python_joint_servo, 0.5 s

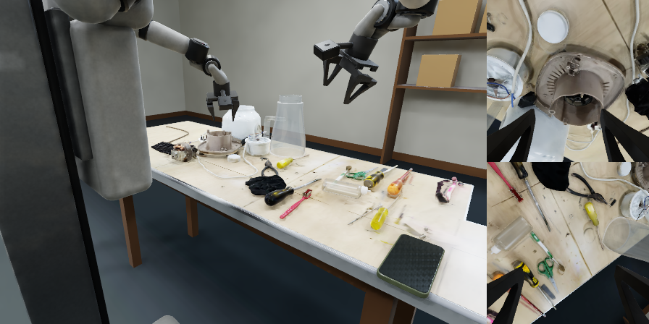R joints -49 57 -37 -84 -11 -59 -71, 475 -209 272, 6 42 -91, 37 84 41, 89. L joints -59 53 -72 -103 -31 10 -65, 464 202 145, 17 13 -98, -80 60 -6, 62. Camera -205 -538 337, 68 65 -34, 69 -72 0
right.servo_j([-0.861, 0.988, -0.639, -1.464, -0.197, -1.036, -1.231])
right.gripper.move(0.089)
left.servo_j([-1.035, 0.931, -1.264, -1.792, -0.538, 0.175, -1.141])
left.gripper.move(0.062)

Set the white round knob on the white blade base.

right.gripper.move(0.090)
left.servo_j([-1.039, 0.916, -1.440, -1.872, -0.869, 0.108, -1.008])
